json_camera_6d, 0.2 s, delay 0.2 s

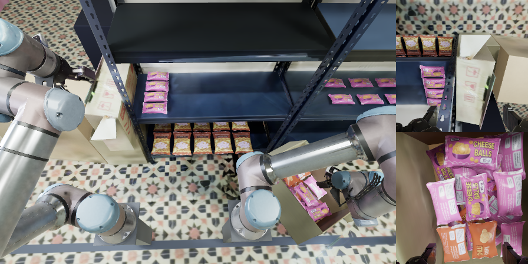R 693 271 1170, -16 23 96, -93 28 -23, 87. L -395 -168 699, -4 3 100, -100 4 -4, 88. Camera 1507, 2 -53 -85
{"right": {"position": [0.693, 0.271, 1.170], "rotation": [0.320, 0.933, -0.167, -0.933, 0.280, -0.226], "gripper": 0.087}, "left": {"position": [-0.395, -0.168, 0.699], "rotation": [0.037, 0.999, -0.030, -0.999, 0.036, -0.040], "gripper": 0.088}}

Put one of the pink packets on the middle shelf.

{"right": {"position": [0.663, 0.367, 1.280], "rotation": [0.422, 0.904, -0.072, -0.882, 0.391, -0.262], "gripper": 0.087}, "left": {"position": [-0.395, -0.168, 0.699], "rotation": [0.037, 0.999, -0.030, -0.999, 0.036, -0.040], "gripper": 0.088}}
